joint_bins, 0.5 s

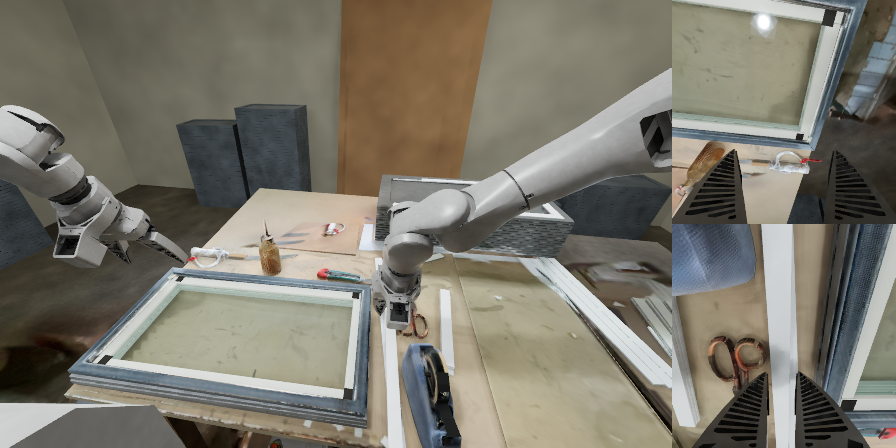R joints 21 -33 -133 -120 -23 -14 56, 249 -99 29, 37 -5 -93, 13 99 0, 35. L joints 55 82 12 -96 55 -79 -43, 272 460 181, 43 -1 -90, 1 100 0, 119. Base. Camera -234 28 573, 86 1 -51, 1 -100 -1

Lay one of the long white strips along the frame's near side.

127 129 127 128 126 125 127 0 128 128 128 128 128 128 128 252 128 128 128
